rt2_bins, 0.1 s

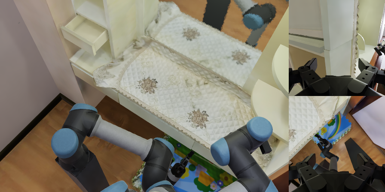R 332 -310 310, -1 2 -100, -67 -74 -1, 85. L 407 -145 -181, 57 -13 81, -82 -4 57, 85. Camera -157 -233 1422, 40 29 -87, 58 -81 0

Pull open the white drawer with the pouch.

0 128 128 128 128 128 128 0 128 127 128 128 128 128 0
